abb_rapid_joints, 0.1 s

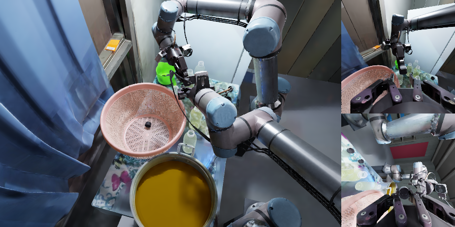R joints 77 -67 76 -23 -52 -79, 436 -102 358, -59 78 -20, -10 18 98, 32. L joints 40 -103 124 -166 -99 -171, 417 -52 383, 40 -71 -58, -88 -47 -3, 52. Camera 356 505 1036, 13 -53 -84, -97 -24 0
T_ROB_R: MoveAbsJ [76.8,-66.7,75.8,-23.3,-52.0,-78.9], vmax, fine, tool0;
T_ROB_R: g_MoveTo 31.8;
T_ROB_L: MoveAbsJ [40.1,-103.2,124.1,-165.7,-98.9,-171.4], vmax, fine, tool0;
T_ROB_L: g_MoveTo 52.1;

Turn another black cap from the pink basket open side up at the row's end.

T_ROB_R: MoveAbsJ [70.4,-84.4,102.3,-47.8,-51.1,-76.1], vmax, fine, tool0;
T_ROB_R: g_MoveTo 0.2;
T_ROB_L: MoveAbsJ [50.1,-112.8,123.3,-145.8,-108.8,-143.0], vmax, fine, tool0;
T_ROB_L: g_MoveTo 51.9;
